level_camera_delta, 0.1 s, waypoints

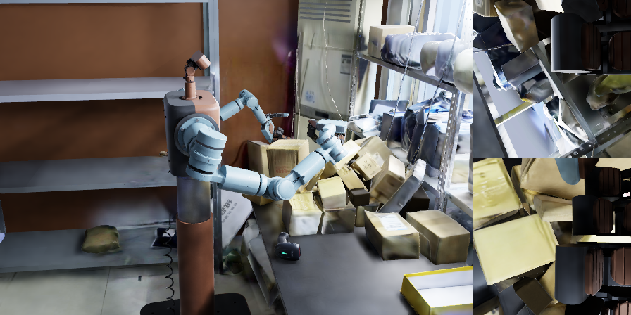R 344 622 1848, -15 99 5, -68 -7 -73, 0, tips -71 -83 97, -67 -95 101, -40 -87 80, -14 -82 62, 5 -92 53. L 282 748 2553, 92 -31 -23, 33 94 6, 146, tips -81 47 121, -118 209 88, -92 222 82, -12 83 62, 8 92 53. Base. Head 0 50. Camera 966, 0 34 94, 100 0 0

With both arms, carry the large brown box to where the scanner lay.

R500500500500501501500t500500500i500500500m500500500r500500499l500500500 L500500500499500500501t500500500i499501499m500500500r500500499l500500500 B491504497 E500499
